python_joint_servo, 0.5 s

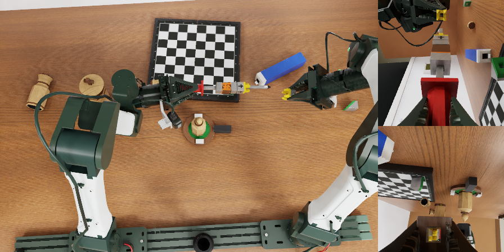R joints -21 114 84 -72 -44 68, 351 -254 124, 12 70 -70, -99 9 -7, 24. L joints -12 124 50 71 71 97, 378 6 132, 12 -99 -2, 7 2 -100, 20. Camera 8 26 895, 33 0 -94, -5 -100 -1
right.servo_j([-0.359, 1.997, 1.474, -1.257, -0.772, 1.194])
right.gripper.move(0.024)
left.servo_j([-0.214, 2.168, 0.865, 1.245, 1.244, 1.693])
left.gripper.move(0.020)

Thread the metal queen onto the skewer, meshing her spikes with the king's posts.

right.servo_j([-0.330, 2.114, 1.640, -1.356, -0.763, 1.130])
right.gripper.move(0.000)
left.servo_j([-0.214, 2.171, 0.865, 1.245, 1.244, 1.691])
left.gripper.move(0.000)
